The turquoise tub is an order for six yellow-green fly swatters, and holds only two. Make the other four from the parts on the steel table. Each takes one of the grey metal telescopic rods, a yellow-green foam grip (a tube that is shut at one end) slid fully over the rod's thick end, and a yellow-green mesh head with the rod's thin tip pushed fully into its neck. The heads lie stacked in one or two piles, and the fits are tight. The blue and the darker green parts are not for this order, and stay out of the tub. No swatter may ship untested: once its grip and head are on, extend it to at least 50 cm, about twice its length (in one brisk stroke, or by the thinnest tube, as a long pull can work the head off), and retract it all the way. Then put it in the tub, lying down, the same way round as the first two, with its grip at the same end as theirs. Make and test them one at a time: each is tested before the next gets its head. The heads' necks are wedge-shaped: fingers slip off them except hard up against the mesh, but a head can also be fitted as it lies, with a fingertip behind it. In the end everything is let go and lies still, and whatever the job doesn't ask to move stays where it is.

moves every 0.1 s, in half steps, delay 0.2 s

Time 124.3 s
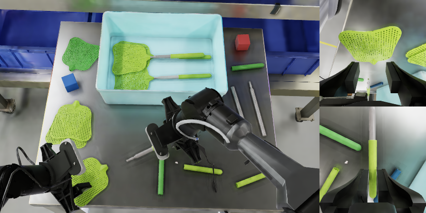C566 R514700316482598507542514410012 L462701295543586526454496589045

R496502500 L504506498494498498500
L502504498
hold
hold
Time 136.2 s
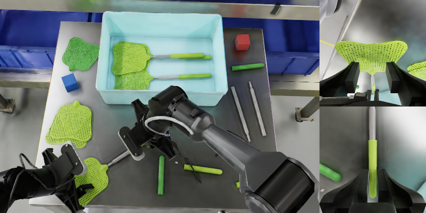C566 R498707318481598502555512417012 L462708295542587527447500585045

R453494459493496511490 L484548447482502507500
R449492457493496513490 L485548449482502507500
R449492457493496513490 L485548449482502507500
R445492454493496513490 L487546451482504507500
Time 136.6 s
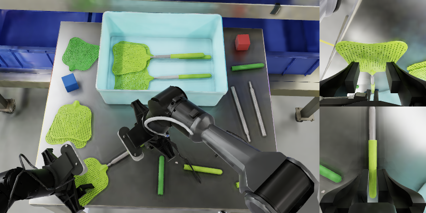C566 R498707318481598502555512417012 L462708295543586527446500584045

R440490450493494513490 L487546453484504507500
R443490452493494513490 L487546453484504507500
R443490454493494515490 L487546453482502507500
R445490456493494513490 L487546453482504507500
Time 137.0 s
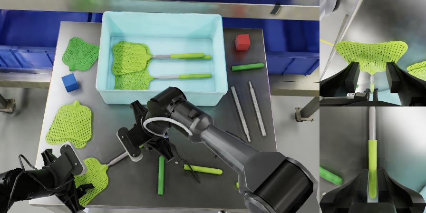C566 R497707317480598501554511416012 L462708295543586528445500584045

R447490455495494512490 L487546453483504509500
R447488455495494512490 L487546453483504509500
R445488456493494513490 L487546453483504509500
R445490456493494513490 L487546453483504509500
R447490455495494512490 L487546453483506509500
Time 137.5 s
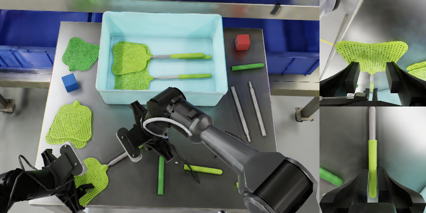C566 R497707317480598501554511416012 L462708295543586528445500583045

R447488455495494512490 L487546453483506509500
R445490456493494513490 L487546453483506509500
R445490456493494513490 L487546453483506509500
R447490455495494512490 L485546453483506509500
R447488455495494512490 L487546453483506509500
R460490469497494510490 L485546451483506509500
R475492482500494506490 L485546449483508509500
R488494495504494502490 L484546447483508509500
R500494506508496497490 L484546445483510509500
R528492504506504498490 L484546445483510509500
R558490502506512500490 L484546445483510509500
R584490502504520500490 L482546445483508509500
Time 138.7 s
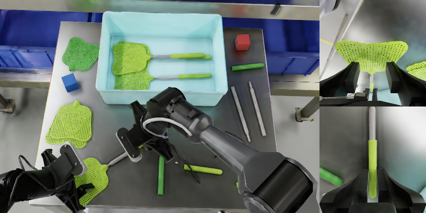C566 R497707317480598501553512416012 L462708295543586528445500583045

R577490507504514498490 L482546447483508509500
R587486510502510496490 L482546447483506509500
R593486510502508496490 L482546447481506509500
R607486511502510496490 L482546447481506509500
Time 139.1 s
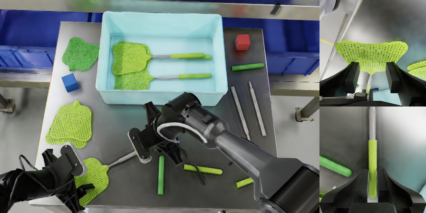C566 R504707316479598505545514411012 L462708295543586528446499584045

R589488508504506496490 L480546447481506509500
R589490508502504496490 L480546447483506509500
R595490508502504496490 L482546447483506509500
R607490509502506496490 L483546449481504509500
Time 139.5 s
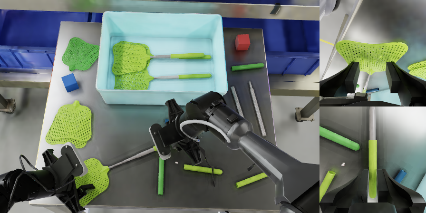C566 R516705317480598506538514408012 L462708295543586528447499585045

R589492506502504496490 L482546447481504511500
R588494504502504496490 L480546447481504509500
R594496502500504494490 L481546449481504509500
R604496501500506494490 L481546449483506509500
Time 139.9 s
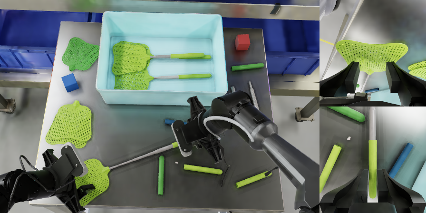C566 R528703318480598508533514407012 L462708295543586528446500584045

R588498500498504494490 L481546449483506511500
R590500498498504494490 L481546449483506511500
R596500496496504494490 L481546449481506509500
R604500493496506496490 L481546449481506509500
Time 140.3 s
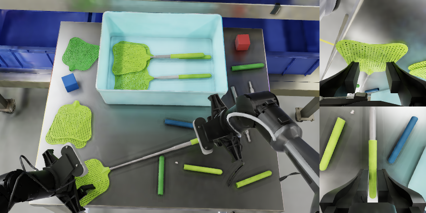C566 R541701320480598510530516406012 L462708295543586528446500584045

R590502492496504496490 L480546447481506509500
R580504491496504494490 L481546449483506511500
R569504489496502494490 L481546449483506511500
R565506490494502496490 L481546449481504509500
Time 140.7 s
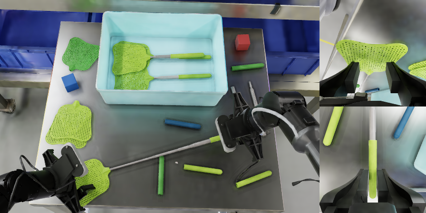C566 R553700320480597511527516405012 L463708295543586528447499585045

R559508490494502496490 L481546449481504509500
R551508491494502496490 L481546449481504509500
R543508489494502496490 L481546449483506511500
R541508489494500496490 L481546449483506511500
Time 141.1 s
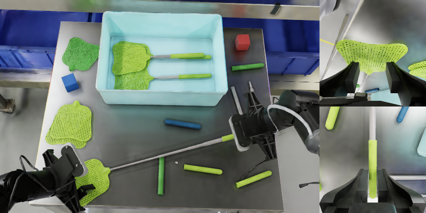C566 R559699320481597512525517405012 L463708295543586528446499584045

R539510489494500496490 L481546449481504509500
R539510489494500496490 L481546449481506509500
R537508489494500494490 L481546449481506509500
R533508490494500494490 L481546449483506511500
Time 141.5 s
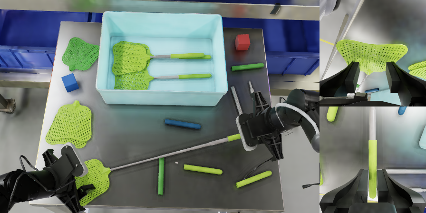C566 R563699320480597512524516404012 L463708295543586528446500584045

R527510490494500496490 L481546449483506511500
R525510490496500496490 L481546449483506511500
R523508490496500496490 L481546449481506509500
R521510491496500494490 L481546449481506509500
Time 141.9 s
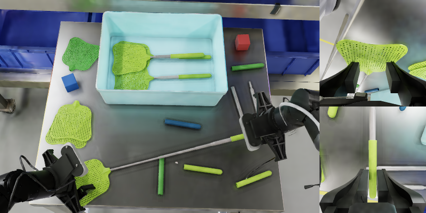C566 R564699320481597511524516404012 L462708295543586528446500584045

R521510491496500494490 L481546449483506509500
R517510491496500496490 L481546449483506511500
R516508493 L481546449483506511500
R512506495 L481546449481506511500
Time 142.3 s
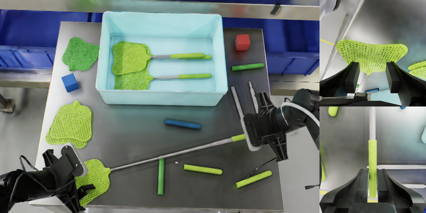C566 R565699320481598511523515404012 L463708295543586528446500584045

R506506498 L481546449481506509500
R504504498 L481546449481506509500
R502504498 L481544449483506509500
L481546449483506511500
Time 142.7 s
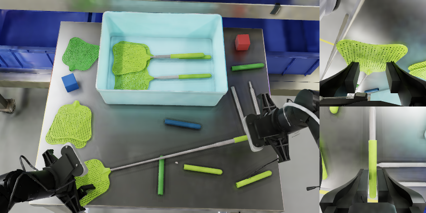C566 R566699319481598510522515404012 L463708295543586528446500584045

L481546449483506511500
L481546449483506511500
L481546449481506509500
R474500498500496498490 L478548445479506509500
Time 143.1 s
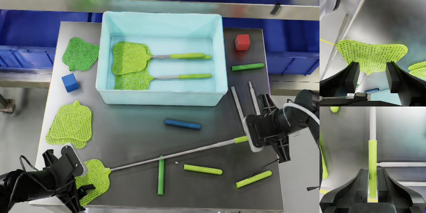C566 R567699319482598510522514404012 L463708295543586528446500584045

R448500496 L478552441479506511500
R421498493500494498490 L478552439479508511500
R395496489500494500490 L478554437477508512500
R387494486500492502490 L478556435477508512500
R385494486500492504490 L477558431475508512500
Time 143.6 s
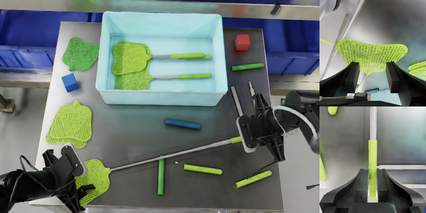C566 R563700319487599511524514404012 L463708295543586528446500584045

R385494486498492504490 L477560429475508512500
R385496486498492504490 L475560428473508512500
R383500484498490504490 L475560428473508512500
R381502482496490506490 L475560428473508514500
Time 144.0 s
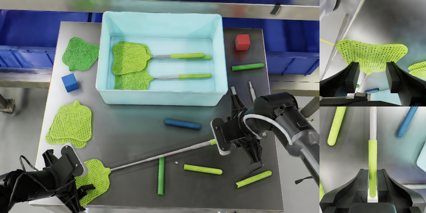C566 R549699318489599512527514405012 L462708295543586528446500584046

R383504482496490506490 L477560427473508512500
R382506480496490506490 L477560427473508512500
R380508478496490506490 L475560430473508512500
R384508478497490508490 L475560428473508512500
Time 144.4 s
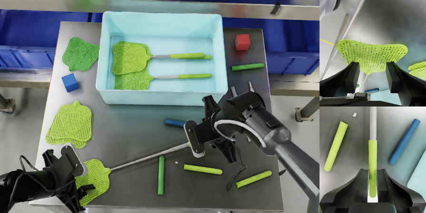C566 R535700318490599511532514406012 L462708295543586528446500584046

R384508476497490508490 L475560428475508512500
R384508476497490508490 L477560427473508512500
R386506474497490508490 L477560427473508512500
R390504469497492508490 L477560427473508512500
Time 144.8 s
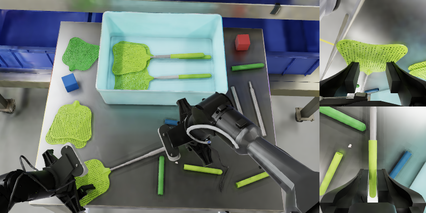C566 R520702317489599510538514409012 L462708295543586528446500584046

R396504467497494508490 L477560427473508512500
R422500471497498508490 L477560427473508512500
R436496472497502510490 L475560428473508512500
R442494472497504510490 L475560428475508514500
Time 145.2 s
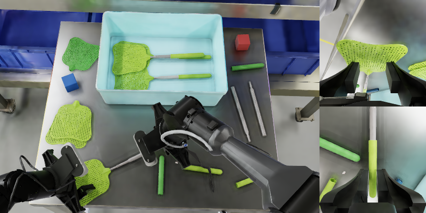C566 R509704315489599509543513411012 L462708295543586528446500584046

R438494468497504512490 L477558431475508512500
R434494466495504512490 L477556433475508512500
R442492470497504512490 L478556435475506512500
R444488472497502514490 L480554437477506512500
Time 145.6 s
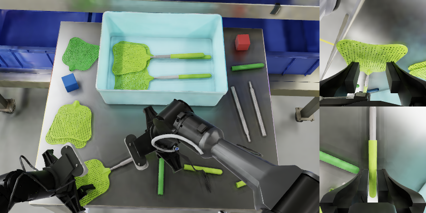C566 R504705313488599509543513411012 L462708295543586528446500584046

R446486472495502516490 L480552439477506510500
R448484475497502516490 L480552441477506510500
R446484474497502516490 L480552441479506509500
R444482472497502518490 L482550443479506509500
